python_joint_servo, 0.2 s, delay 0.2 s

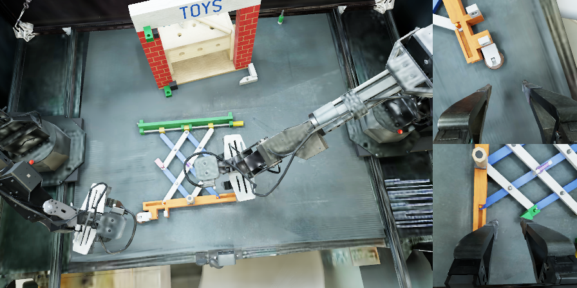R joints 19 16 14 -15 37 23, -124 -7 71, 2 42 -91, 99 11 8, 29. L joints -58 -7 51 35 33 -69, -211 259 41, -7 -41 -91, -96 28 -5, 39. Camera -290 14 818, 32 -2 -95, -8 -100 -1
right.servo_j([0.324, 0.271, 0.253, -0.268, 0.646, 0.396])
right.gripper.move(0.029)
left.servo_j([-1.014, -0.114, 0.895, 0.611, 0.575, -1.205])
left.gripper.move(0.039)

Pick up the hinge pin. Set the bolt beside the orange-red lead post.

right.servo_j([0.232, 0.156, 0.385, -0.191, 0.706, 0.147])
left.servo_j([-1.040, -0.149, 0.896, 0.467, 0.588, -0.954])
left.gripper.move(0.033)
